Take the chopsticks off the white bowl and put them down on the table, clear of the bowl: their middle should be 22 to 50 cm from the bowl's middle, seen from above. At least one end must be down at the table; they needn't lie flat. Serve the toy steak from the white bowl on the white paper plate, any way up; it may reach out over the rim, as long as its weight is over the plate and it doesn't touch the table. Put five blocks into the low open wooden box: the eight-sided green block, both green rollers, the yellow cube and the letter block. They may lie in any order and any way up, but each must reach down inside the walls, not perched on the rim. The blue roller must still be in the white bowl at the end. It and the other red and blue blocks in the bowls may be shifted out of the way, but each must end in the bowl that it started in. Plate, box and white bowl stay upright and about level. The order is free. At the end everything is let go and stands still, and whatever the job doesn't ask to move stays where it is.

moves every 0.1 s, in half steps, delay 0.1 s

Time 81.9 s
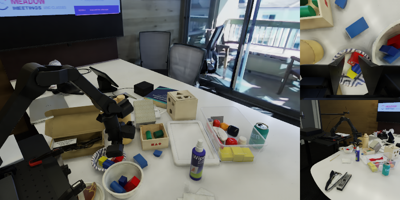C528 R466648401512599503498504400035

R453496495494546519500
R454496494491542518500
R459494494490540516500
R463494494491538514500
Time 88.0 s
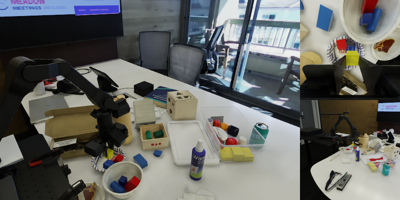C528 R461642395499600503455502411027

R608490584523462479500
R621484586525456474500
R624480582525454469500
R622476574521456467500
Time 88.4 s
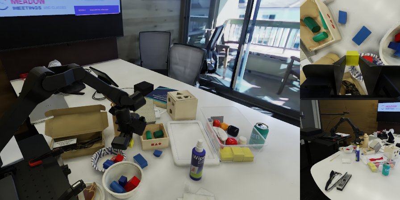C528 R487640414514596524489526404027

R612476564518460466500
R593476549513464469500
R569482534510472475500
R541488519505484484500
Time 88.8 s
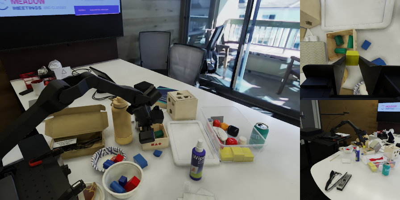C528 R503636423524590536515534407027

R516496510502494495500
R504500503
hold
hold
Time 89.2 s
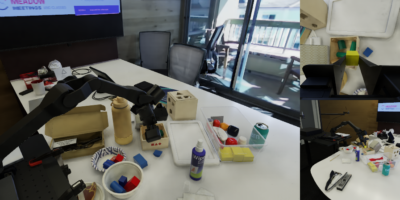C528 R505636424525589538518534408027

hold
R496508509
R491514518
R489514526
R489514526
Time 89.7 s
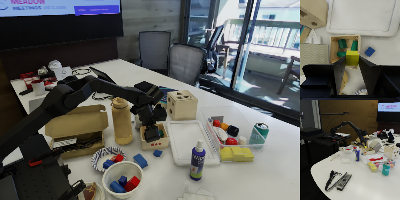C528 R503638427524589538519534408027

R491510522499498498500
R492512520
R493514522
R491518522
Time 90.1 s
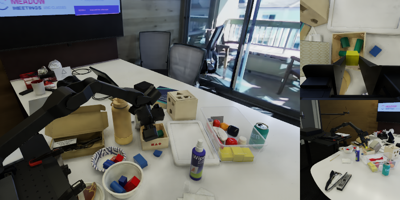C528 R502641431525589538520534408027

R490514521500498500500
R493518517
R493520517
R495522516500498500500
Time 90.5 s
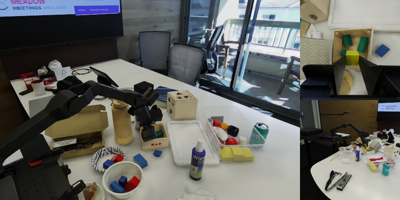C528 R500645434524589538521533408027

R495524512
R496526509500498500500
R498520505
R499514503
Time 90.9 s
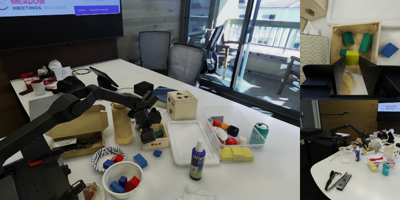C528 R499650436523590538522533408027

R501508502
R500506500500498500514
R500504500500498500512
R500500500500500500507
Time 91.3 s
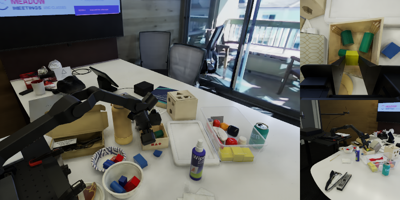C528 R499651436523590538522533408043

R500500500500500500495
hold
hold
hold
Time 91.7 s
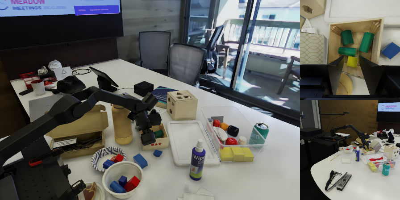C528 R499651436523590538522533408037

hold
R499490498
R498480496
R503474492
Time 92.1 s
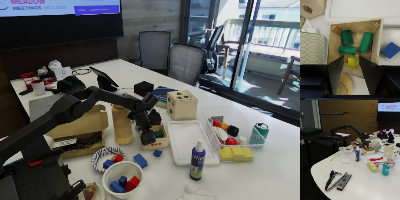C528 R499649436523590538522533408037

R506472490
R509478486
R510484488
R508490489
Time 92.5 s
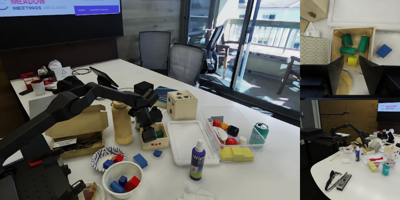C528 R500645434523589538522533408037

R508494489
R505494493
R505494493
R505494493
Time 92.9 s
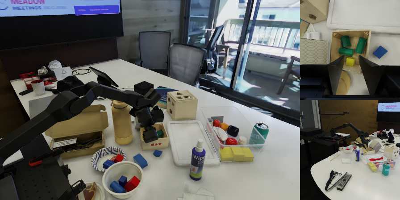C528 R502644432523589538522533408037

R503496494
R503496494
R505496493
R505496493
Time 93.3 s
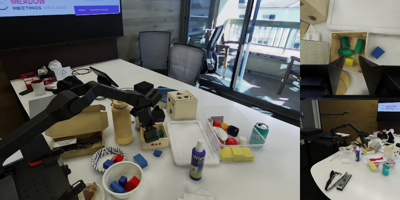C528 R503643430523590538522533408037

R506494495
R504492495
R505494493
R505496493
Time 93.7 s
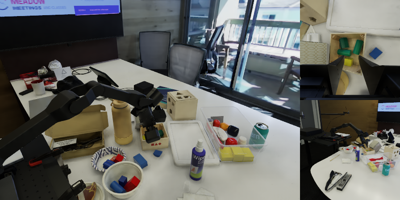C528 R504642429523589538522533408037

R503496494
R501496497
hold
hold
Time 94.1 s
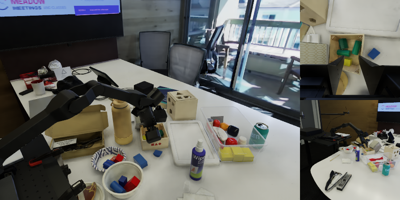C528 R504642428523589538522533408037

hold
R497500499499502503500
R489504492498506505500
R480504483497512506500
R468510474496516509500
